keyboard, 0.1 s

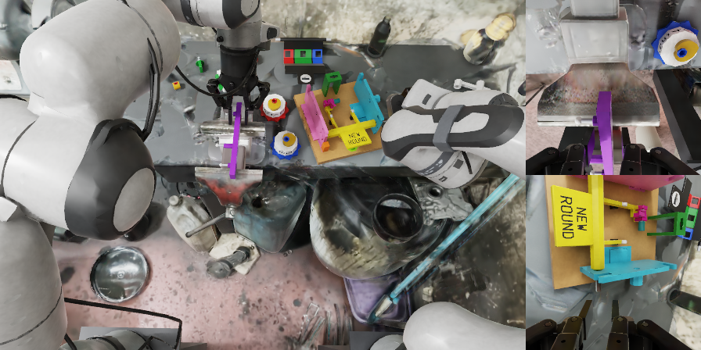R 346 796 502, -12 84 53, -21 -54 81, 24. L -52 731 453, -4 88 -47, 100 1 -6, 32. Camera 922, 1 92 39, 100 -1 0

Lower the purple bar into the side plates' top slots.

L> x1
